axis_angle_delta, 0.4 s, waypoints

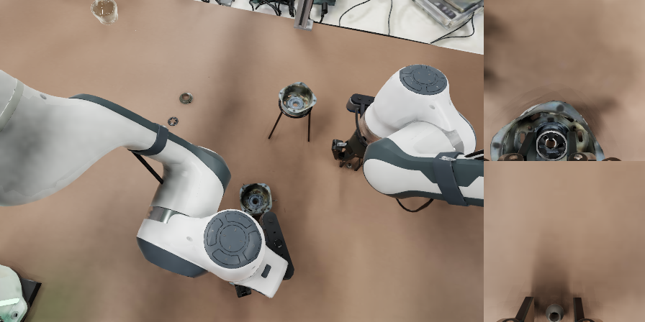R 516 -196 14, 0 0 -100, 1 -100 0, 34. L 201 27 28, -1 0 -100, -86 -51 1, 28. Camera 147 1 757, 38 9 -92, 25 -97 0

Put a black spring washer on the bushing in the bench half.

right position: -0.1 -0.1 0.2; rotation: -0.96 0.27 0.06 0.1; gripper: 3.4
left position: 0.1 0.1 0.2; rotation: -0.24 -0.70 0.68 0.1; gripper: 0.0
